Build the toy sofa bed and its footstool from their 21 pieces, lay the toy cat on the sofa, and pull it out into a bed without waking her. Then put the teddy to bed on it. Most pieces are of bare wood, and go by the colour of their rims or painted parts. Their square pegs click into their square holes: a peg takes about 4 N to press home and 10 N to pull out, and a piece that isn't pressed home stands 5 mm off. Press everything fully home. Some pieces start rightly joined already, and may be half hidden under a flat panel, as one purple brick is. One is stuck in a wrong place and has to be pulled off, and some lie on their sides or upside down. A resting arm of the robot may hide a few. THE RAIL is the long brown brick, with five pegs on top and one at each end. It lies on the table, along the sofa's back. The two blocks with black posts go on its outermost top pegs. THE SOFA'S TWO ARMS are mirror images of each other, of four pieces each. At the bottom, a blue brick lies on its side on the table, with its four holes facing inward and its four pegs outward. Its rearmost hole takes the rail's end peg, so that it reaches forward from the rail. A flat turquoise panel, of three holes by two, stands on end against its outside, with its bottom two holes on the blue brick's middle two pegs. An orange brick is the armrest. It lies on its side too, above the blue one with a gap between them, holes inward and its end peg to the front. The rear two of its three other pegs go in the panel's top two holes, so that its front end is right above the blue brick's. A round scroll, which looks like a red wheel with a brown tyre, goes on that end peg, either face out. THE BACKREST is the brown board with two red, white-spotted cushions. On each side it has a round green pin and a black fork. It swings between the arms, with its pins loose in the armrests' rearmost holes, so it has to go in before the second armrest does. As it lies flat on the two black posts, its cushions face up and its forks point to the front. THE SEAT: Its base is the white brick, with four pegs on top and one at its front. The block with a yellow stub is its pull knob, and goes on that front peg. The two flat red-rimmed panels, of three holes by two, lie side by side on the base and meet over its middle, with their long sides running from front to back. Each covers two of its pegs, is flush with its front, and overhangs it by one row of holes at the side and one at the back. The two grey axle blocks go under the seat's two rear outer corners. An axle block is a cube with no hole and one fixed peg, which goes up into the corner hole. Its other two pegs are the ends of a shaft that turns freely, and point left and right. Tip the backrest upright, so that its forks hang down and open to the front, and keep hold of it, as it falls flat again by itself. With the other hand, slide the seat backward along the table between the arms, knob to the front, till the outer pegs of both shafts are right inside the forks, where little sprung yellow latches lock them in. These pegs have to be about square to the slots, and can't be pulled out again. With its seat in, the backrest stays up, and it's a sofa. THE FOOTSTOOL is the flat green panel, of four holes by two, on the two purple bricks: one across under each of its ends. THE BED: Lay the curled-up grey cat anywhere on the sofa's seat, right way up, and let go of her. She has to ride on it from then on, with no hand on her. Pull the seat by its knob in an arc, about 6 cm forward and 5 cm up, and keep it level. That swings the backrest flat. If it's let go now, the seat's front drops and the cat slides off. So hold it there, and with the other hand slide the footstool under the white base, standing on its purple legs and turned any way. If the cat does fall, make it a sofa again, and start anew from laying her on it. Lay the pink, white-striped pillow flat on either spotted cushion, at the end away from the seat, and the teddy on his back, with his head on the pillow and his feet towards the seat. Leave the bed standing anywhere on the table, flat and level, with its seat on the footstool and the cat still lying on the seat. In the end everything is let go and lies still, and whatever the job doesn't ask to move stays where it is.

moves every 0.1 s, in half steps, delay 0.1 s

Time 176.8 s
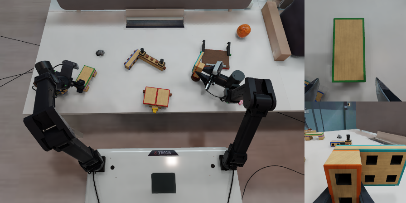C569 R561708375412502547547499588031 L409710359517585550594502465082

R501500502
R503500503
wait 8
R502504499
R502506499
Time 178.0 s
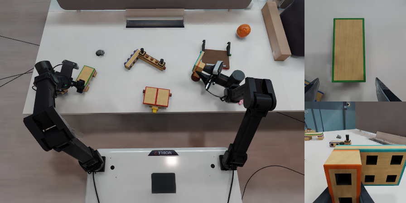C569 R561708376412502548548498588031 L409710359517585550594502465082

R502506499
R500504500
R500502500
R500502500
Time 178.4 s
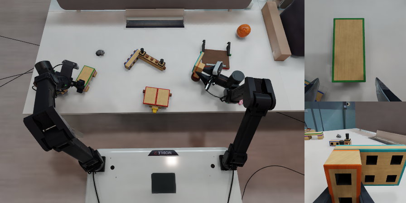C569 R561709376412502548548499588031 L409710359517585550594502465082

R500502500
R500504500
hold
hold
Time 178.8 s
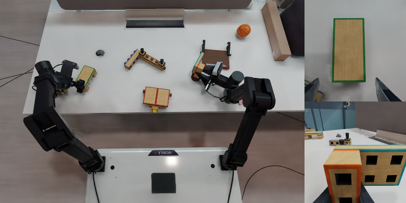C569 R561710376412502548548499588031 L409710359517585550594502465082

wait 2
R500512497494500499490
R499526496490500500490
R499524496490500500490
R498530494486500501490
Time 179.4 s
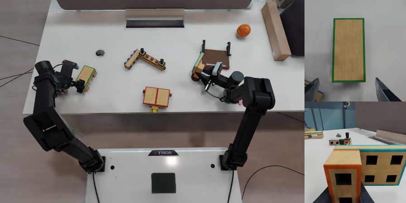C569 R561710376412502548548499588031 L409710359517585550594502465082

R499534493484500503490
R499536493483500501490
R499538493481502502490
R498542491477502503490
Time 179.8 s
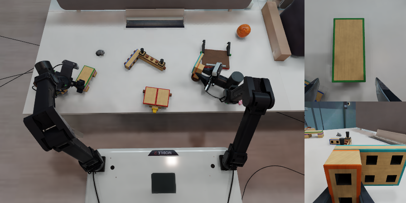C569 R561711376412502547547498588031 L409710359517585550594502465082

R498548491474502503490
R498552491473502504490
R498556488471502503490
R497556490471502503490
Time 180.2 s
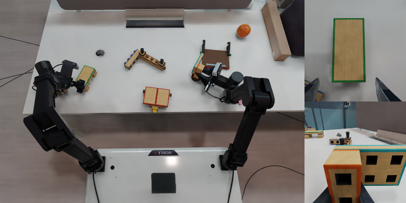C569 R561711376412502547547498588031 L409710359517585550594502465082

R498556491471502503490
R498556491471502503490
R497556490471502503490
R497556490471504503490
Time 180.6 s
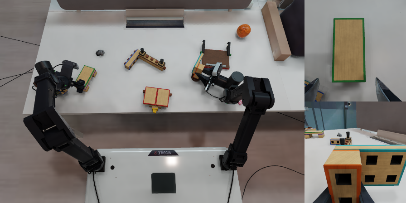C569 R561711376412502547547498588031 L409710359517585550594502465082

R500556490471504503490
R498554491471504503490
R498554491471504503490
R498554491471504503490
R498554491471504503490
R498536494481502502490 L513500503502508499500
R497516497490502500490 L527498504503516497500
R499508498496502501490 L544496503506524495500
R498498501500502500490 L555494505508530494500
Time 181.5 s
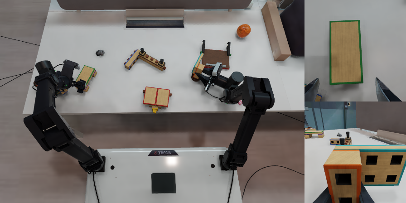C569 R561711376412502547547498588031 L412710359520584550592502460082

R494478499 L565490504511536491500
R492460499497500500490 L571490502511540488500
R471452493487496506490 L574490499512542490500
R453458486478494510490 L574490499512542490500
